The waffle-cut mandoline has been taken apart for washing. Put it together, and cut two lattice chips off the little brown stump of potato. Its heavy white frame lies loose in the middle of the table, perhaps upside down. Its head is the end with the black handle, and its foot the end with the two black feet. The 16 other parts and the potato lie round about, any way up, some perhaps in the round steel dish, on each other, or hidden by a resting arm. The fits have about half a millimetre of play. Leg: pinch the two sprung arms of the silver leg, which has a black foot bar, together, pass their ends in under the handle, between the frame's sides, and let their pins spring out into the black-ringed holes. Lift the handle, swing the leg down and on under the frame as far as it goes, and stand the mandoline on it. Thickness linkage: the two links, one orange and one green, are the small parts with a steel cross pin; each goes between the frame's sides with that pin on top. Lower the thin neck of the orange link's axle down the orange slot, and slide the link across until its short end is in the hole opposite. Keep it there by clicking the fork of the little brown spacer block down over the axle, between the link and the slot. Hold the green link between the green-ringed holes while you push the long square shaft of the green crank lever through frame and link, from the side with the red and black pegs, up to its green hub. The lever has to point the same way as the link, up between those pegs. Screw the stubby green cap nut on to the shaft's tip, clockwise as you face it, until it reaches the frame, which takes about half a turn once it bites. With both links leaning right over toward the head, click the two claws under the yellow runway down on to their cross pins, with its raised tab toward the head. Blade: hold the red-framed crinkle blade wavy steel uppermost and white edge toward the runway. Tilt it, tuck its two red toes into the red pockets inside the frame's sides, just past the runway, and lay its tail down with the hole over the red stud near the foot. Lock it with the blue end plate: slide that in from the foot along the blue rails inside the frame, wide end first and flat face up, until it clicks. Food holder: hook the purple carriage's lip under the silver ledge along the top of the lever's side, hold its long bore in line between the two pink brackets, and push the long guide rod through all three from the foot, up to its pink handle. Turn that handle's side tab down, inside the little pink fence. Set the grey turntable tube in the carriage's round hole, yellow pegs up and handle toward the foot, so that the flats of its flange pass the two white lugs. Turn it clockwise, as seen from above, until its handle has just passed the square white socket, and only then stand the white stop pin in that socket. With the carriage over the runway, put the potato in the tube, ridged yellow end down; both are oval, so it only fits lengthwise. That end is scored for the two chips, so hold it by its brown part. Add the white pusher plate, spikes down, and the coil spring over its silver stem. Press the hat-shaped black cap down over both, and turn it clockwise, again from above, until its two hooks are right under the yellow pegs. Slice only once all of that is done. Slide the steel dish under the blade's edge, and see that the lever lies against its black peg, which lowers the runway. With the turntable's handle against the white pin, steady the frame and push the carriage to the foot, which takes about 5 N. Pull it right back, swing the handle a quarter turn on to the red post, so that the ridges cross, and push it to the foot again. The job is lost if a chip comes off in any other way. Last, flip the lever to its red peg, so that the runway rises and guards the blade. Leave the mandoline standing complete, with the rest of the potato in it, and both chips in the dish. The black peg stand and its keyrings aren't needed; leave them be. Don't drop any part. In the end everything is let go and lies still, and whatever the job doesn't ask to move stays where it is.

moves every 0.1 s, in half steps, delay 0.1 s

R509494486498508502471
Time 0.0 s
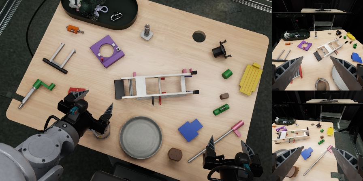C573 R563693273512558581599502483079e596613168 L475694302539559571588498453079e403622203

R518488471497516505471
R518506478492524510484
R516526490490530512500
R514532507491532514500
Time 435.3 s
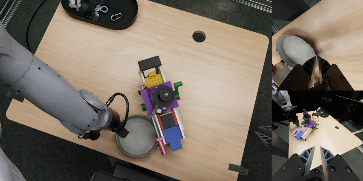C573 R581685278444565552568500573015e612590189 L490731291536593504429525566006e426606305

L498498502
L498496502
L497498507500496500495
L496498511500492500495
L493500514500484500495
L493500514500480500495
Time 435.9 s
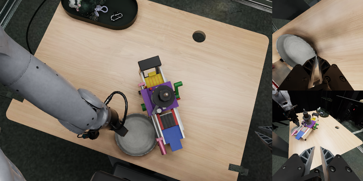C573 R581685278444565552568500573015e612590189 L489731292536593505426525563006e425606305

L493500506500474500495
L493500504500468500495
L495500497498468500495
L497500497500468500495
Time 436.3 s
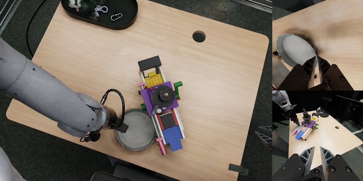C573 R581685278444565552568500573015e612590189 L487731294533593513414525545006e422608303

L501500496500468500495
L500500492498468500495
L505500493500468500495
L504500491500468500495
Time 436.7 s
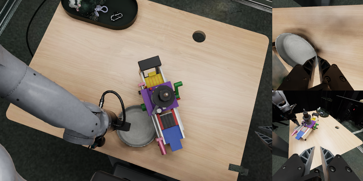C573 R581685278444565552568500573015e612590189 L486731294530593520406524526006e421611301

L507500486498470498495e497528484
L511500487498470498495e498530484
L511500487498468498495
L515500486500468500495
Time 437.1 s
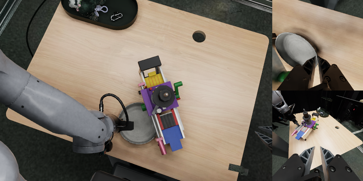C573 R581685278444565552568500573015e612590189 L487731292524593527403525501006e421617299

L519502485500468500495
L523502485498470498495
L522502489498474498495
L523500491498476498495
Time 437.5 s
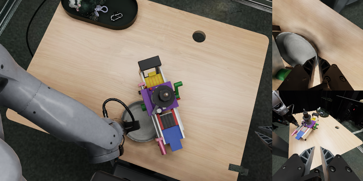C573 R581685278444565552568500573015e612590189 L490731291518593532405525481006e424622297

L523500495498484500495e509528484
L524502499500490500495e507526484
L514504497500494498514
L505506495498498500511
